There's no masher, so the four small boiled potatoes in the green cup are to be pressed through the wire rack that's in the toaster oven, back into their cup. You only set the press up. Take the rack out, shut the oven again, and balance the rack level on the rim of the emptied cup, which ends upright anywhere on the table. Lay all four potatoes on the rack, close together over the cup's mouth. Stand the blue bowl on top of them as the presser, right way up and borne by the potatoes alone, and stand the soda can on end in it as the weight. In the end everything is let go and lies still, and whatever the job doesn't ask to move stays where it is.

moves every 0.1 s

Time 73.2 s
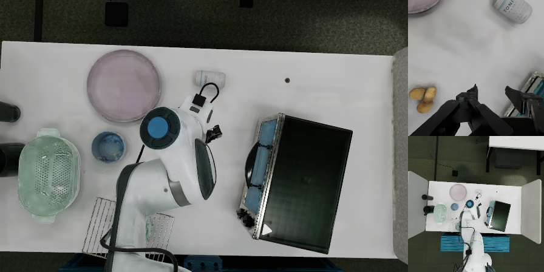C587 R504699253521598500589481541051e497549162

R406550442494465512500e489500497
R406548429495461512500e489500496
R403548416495458513500e488499495
R414542409495461512500e488499494
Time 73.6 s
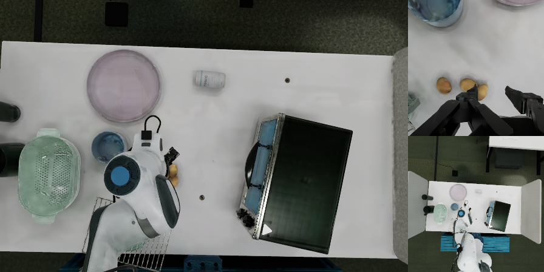C587 R473714233507600502567494574051e493549162

R438531420496468509500e491499494
R465518445498477506500e495499495
R486508471499487503500e499499497
R497502489499494501500
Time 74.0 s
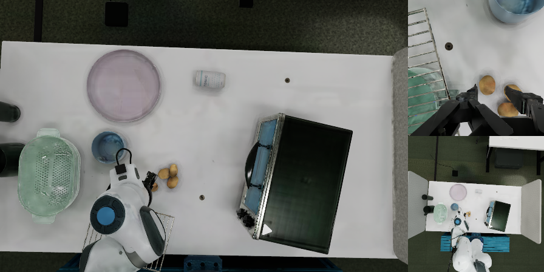C587 R461721216500600500547499588051e491549161

R501498497
R500498499
R499498498
R498498497
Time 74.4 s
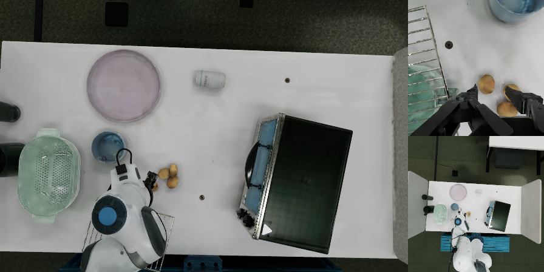C587 R461720216500600501546499589051e491549161

R498498497
R499499497
R501499497
R502500497
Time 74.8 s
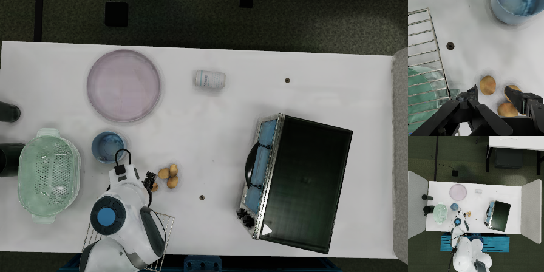C587 R460720216500600500546500589051e491549160

R502500498
hold
hold
hold
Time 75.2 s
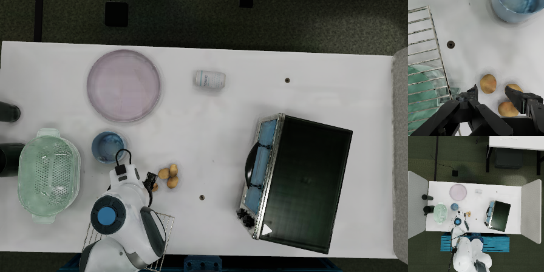C587 R461720215500600500546500589051e491549160

hold
R499508500500501500500
R499515500
R499520500500502500500
R499524500
R499526501
R498525503501503500500
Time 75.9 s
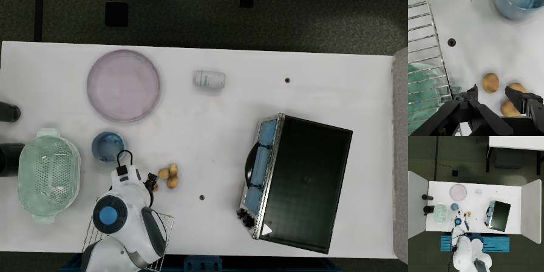C587 R461722214500600498546501589051e491550162

R498524504501503500500
R497524505502503500500
R497524506502503500500
R496524506502503500500
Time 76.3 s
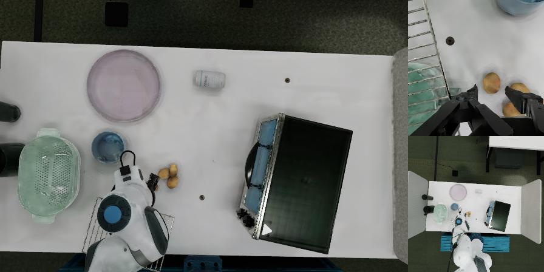C587 R462725214500600498547501588051e490551164

R496521505
R496518506
R495516507
R495514507
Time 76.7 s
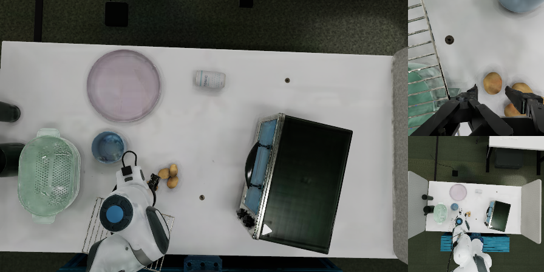C587 R462727213500600498548502588051e489553166

R495514507
R495514507
R496514506
R498512503
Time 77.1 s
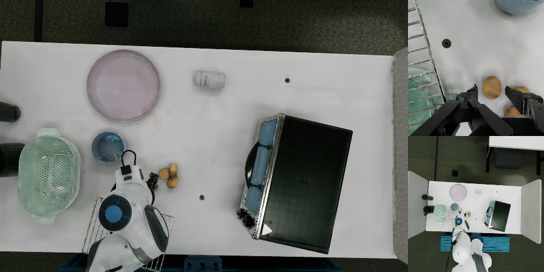C587 R461729215500600500549500587051e488554167

R500508502
R501503501
R501498501
R501496500
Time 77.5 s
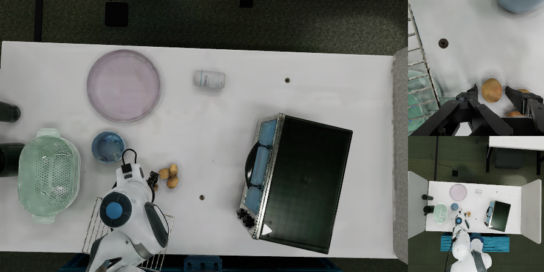C587 R461731215500600500549500587051e486556170

R501495499
R501496498
R501496498
R501496498
R501496498
R501496498
R501496498
R501496498500500500460
R502496498500500500460
